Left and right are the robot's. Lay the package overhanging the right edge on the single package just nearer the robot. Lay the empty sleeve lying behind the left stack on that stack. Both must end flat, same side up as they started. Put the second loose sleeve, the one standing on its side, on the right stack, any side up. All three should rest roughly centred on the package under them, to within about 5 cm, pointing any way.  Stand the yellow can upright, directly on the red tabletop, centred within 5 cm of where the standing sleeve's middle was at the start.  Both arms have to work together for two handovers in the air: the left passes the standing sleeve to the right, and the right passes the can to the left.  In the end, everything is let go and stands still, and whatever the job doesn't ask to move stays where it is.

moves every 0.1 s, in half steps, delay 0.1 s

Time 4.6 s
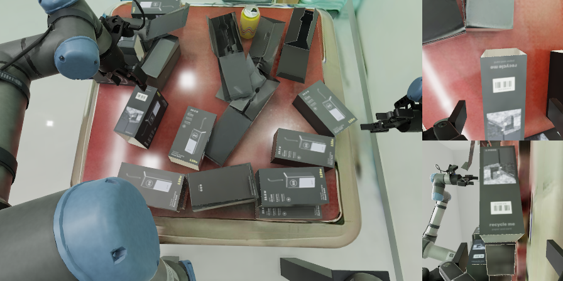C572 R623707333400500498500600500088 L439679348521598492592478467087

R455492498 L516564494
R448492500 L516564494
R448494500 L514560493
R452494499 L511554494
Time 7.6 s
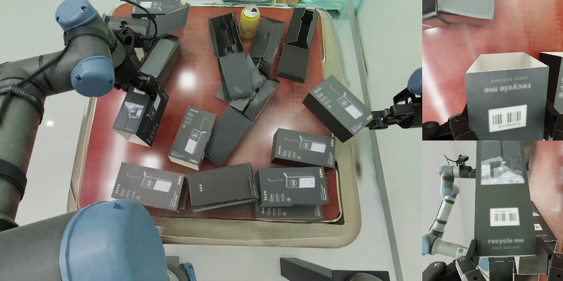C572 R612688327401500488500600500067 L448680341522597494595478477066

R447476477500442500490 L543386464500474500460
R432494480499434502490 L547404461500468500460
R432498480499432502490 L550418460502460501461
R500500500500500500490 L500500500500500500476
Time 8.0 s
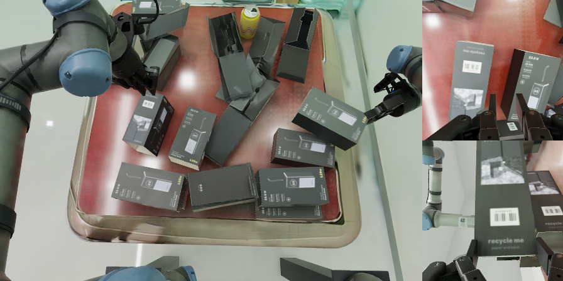C572 R603684323412499453499600499067 L456661335522598499597478495017

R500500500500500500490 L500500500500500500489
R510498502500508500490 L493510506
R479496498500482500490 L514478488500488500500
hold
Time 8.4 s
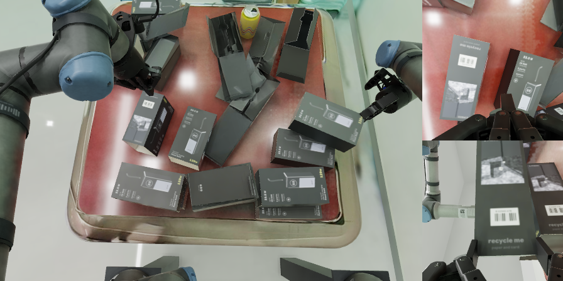C572 R601684322414499448499600499067 L457659334522598500598478498000

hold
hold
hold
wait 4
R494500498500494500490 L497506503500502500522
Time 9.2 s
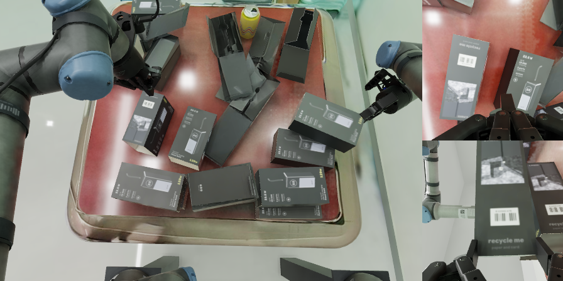C572 R601684322414499449499600499067 L457659334522597499597478498000

R488500497500488500490 L494510504500504500522
R473502493499474502490 L485522509500508500540
R463504489499464502490 L477530512500512500531
R452504484499452502490 L469544517500518500540
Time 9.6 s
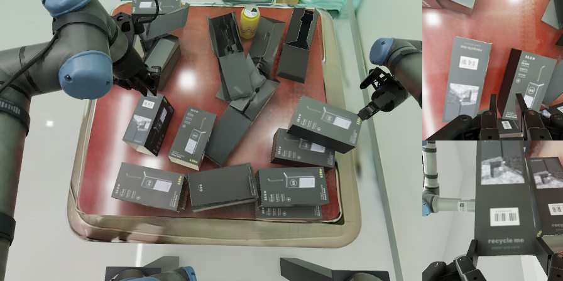C572 R599683322417499444499600499067 L456660334522597499597478496022

R449504483499448502490 L466550518500520500535
R453510487497454501490 L465552520500522500540
R465516490499464502490 L466552518500522500532
R481522494500480500490 L469548517500520500522
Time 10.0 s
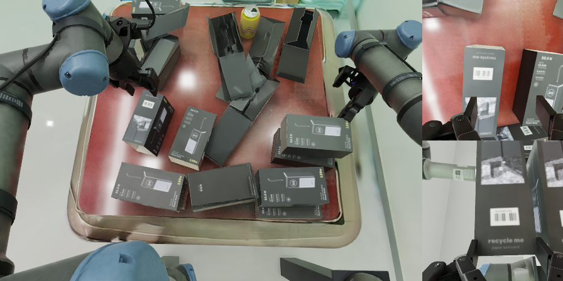C572 R590684319440498420499600498067 L449670338522597496596477483072

R489524495500490500490 L470542515502516501510
R496520498 L477528512500512500500
R498516499 L486520507500508500500
R500508500498498499521 L495508502
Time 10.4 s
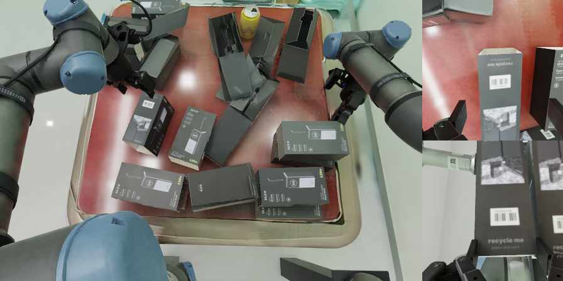C572 R588687318445498416499600498067 L445676341522597494594478474087

R500506500498498499521 L497504501
R500502500500498500521
R498504499500500500517
hold
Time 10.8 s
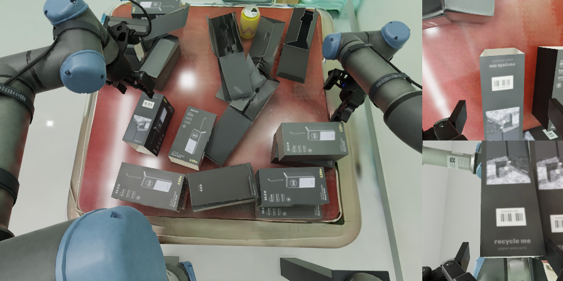C572 R588688318446498416499600498086 L444677341522597494593477472087

hold
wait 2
L503510499
L505520498
L510544496
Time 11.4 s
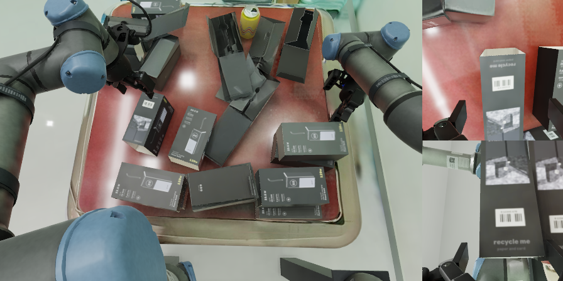C572 R588688318446498416499600498087 L444678341522597494593477472087

L515562495
L518574494
L519574495
L518564494
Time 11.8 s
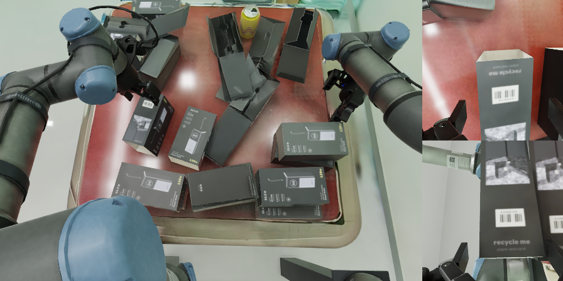C572 R588688318446498416499600498087 L446689340522597494593478472087

L515556495
L510538498
L508528497
L505514498
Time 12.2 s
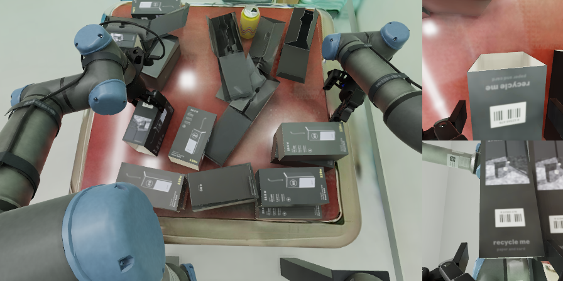C572 R588688318446498416499600498087 L449698340522597494593477472087

L503510497
L502504501500500500460
L502502501500500500460
L502500501500500500460
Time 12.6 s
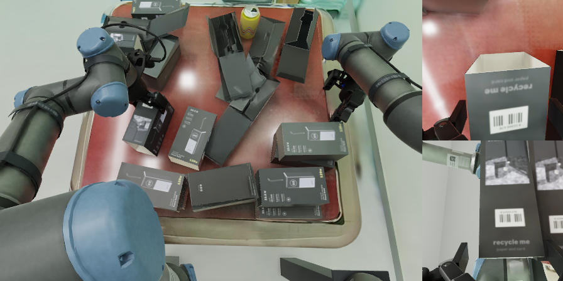C572 R588688318446498416499600498087 L449700339522597493593477472079

L502498501500500500460
L502498501500500500460
L502498501500500500460
L502492501500500500460
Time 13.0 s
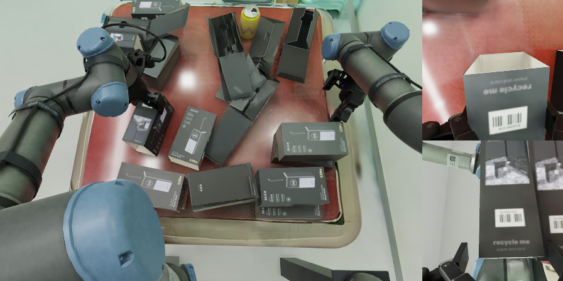C572 R588688318446498416499600498087 L449700339522597494593478472069

L502486501
L503462499
L505444498502496501490
L515418491502492501490
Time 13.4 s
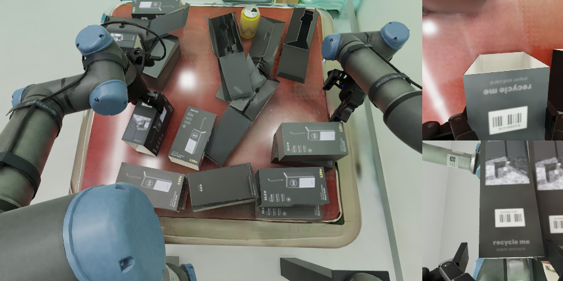C572 R588688318446498416499600498087 L449697339522597493593477472068

L521406485500486500490
L531390478500482500490
L535386474500478500490
L539382469502474501490
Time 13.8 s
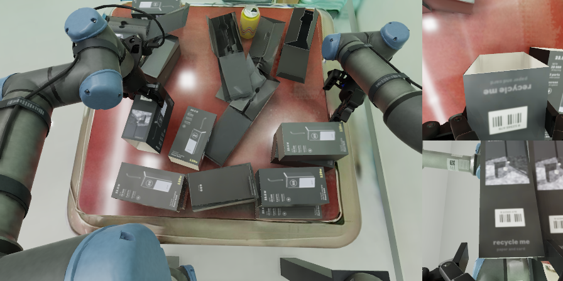C572 R588688318446498416499600498087 L452683337522597494595477479068

L539384469502474501490
L543400466502468501490
L545416465500462500490
L548446459500450500490
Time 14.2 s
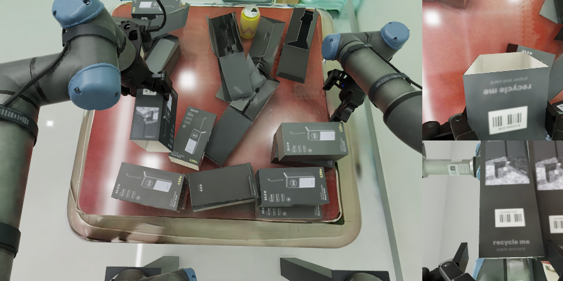C572 R588688318446498416499600498087 L460661330522598500598478499068

L550466458500444500490
L554482455500438500490
L554482455500436500490
L552486455500434500490
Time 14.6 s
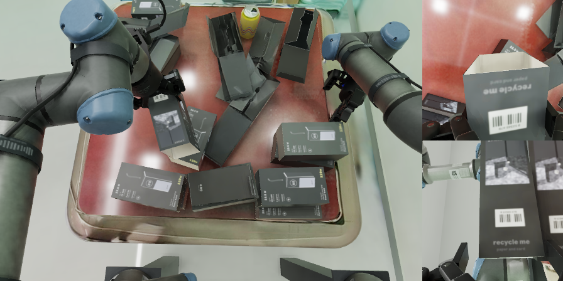C572 R588688318446498416499600498087 L469655322521598507592478533068

L552486455502434501490
L554488455502436501490
L554486455500436500490
L552486455500436500490
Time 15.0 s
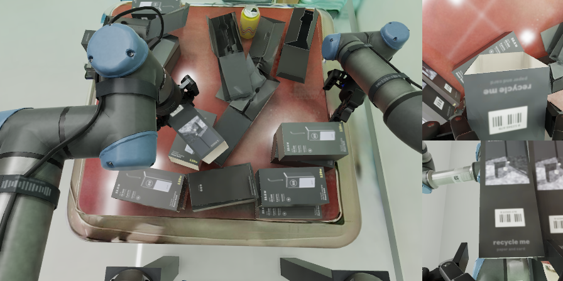C572 R588688318446498416499600498087 L479653314516598515571478568068

L552486455500434500490
L552488455502434501490
L552488455500436500490
L546488459500442500490
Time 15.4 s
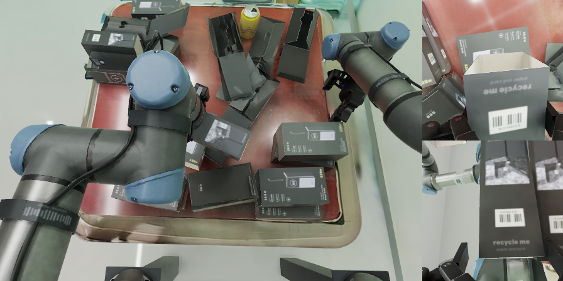C572 R588688318446498416499600498087 L488651306508598520537479590068

L542488462500448500490
L531490474503462499490
L520492483503474499490
L509496493500490500490
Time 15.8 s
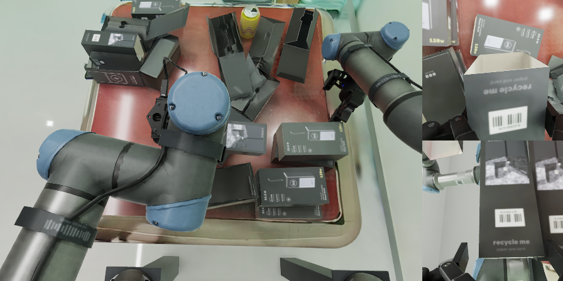C572 R588688318446498416499600498087 L495649300502598522509478597068

L504498495
hold
hold
hold
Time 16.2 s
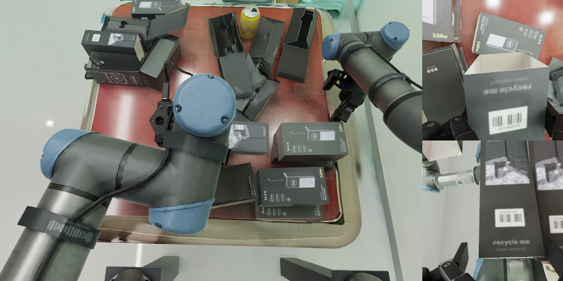C572 R588688318446498416499600498087 L496649299501598521506479598068

hold
R504500506
R509500515
R520496530
R530494541
R532470546
